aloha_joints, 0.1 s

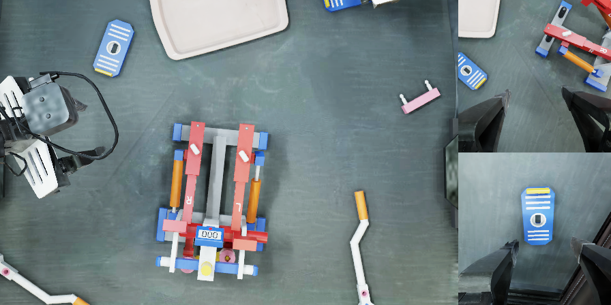R joints -51 16 11 0 63 -64, 314 -216 71, 1 -1 -100, 97 25 0, 58. L joints 7 -35 53 11 35 -27, 59 191 163, 18 -59 -78, -91 -41 10, 58. Camera 3 6 871, 3 -2 -100, 0 -100 2
[0.125, -0.617, 0.919, 0.194, 0.618, -0.465, 0.99, -0.898, 0.277, 0.185, 0.000, 1.099, -1.125, 0.98]

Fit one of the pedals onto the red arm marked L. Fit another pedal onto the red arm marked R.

[0.201, -0.510, 0.842, 0.173, 0.666, -0.492, 1.00, -0.898, 0.277, 0.185, 0.000, 1.099, -1.125, 1.00]
